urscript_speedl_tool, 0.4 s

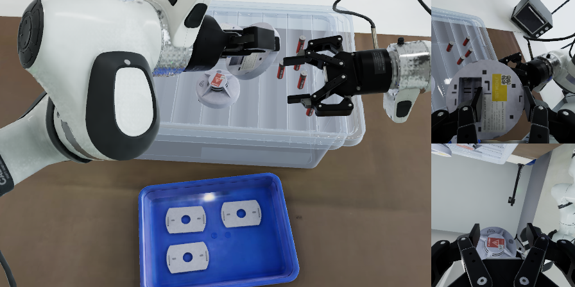R 120 559 447, -99 13 -2, 4 19 -98, 70. L 64 471 443, 72 54 44, 69 -59 -41, 54. Camera 910, -1 87 50, 100 1 0

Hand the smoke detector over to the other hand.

speedl(in_tool([-0.030, -0.004, 0.024, 0.01, -0.07, 0.21]), a=5) # right
rq_move(52) # right
speedl(in_tool([0.001, -0.001, -0.001, 0.00, 0.01, 0.00]), a=5) # left
rq_move(215) # left
